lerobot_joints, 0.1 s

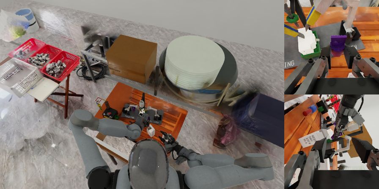R joints 3 15 -97 123 -16 -5 39, 361 -92 155, 69 70 -17, 39 -16 91, 54. L joints 150 60 -83 -112 -108 -8 -47, 519 -2 99, 68 -34 -65, -44 -90 2, 26. Camera -110 4 1338, 57 3 -82, 3 -100 -2
{"right_j1.pos": 2.6, "right_j2.pos": 14.7, "right_j3.pos": -97.1, "right_j4.pos": 122.7, "right_j5.pos": -16.3, "right_j6.pos": -5.2, "right_j7.pos": 38.8, "right_grip.pos": 55, "left_j1.pos": 150.1, "left_j2.pos": 59.9, "left_j3.pos": -83.4, "left_j4.pos": -112.4, "left_j5.pos": -108.2, "left_j6.pos": -8.3, "left_j7.pos": -47.2, "left_grip.pos": 26}

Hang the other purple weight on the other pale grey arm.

{"right_j1.pos": 2.6, "right_j2.pos": 14.7, "right_j3.pos": -97.1, "right_j4.pos": 122.7, "right_j5.pos": -16.3, "right_j6.pos": -5.2, "right_j7.pos": 38.8, "right_grip.pos": 55, "left_j1.pos": 150.9, "left_j2.pos": 62.7, "left_j3.pos": -85.6, "left_j4.pos": -112.1, "left_j5.pos": -110.7, "left_j6.pos": -9.4, "left_j7.pos": -52.0, "left_grip.pos": 0}
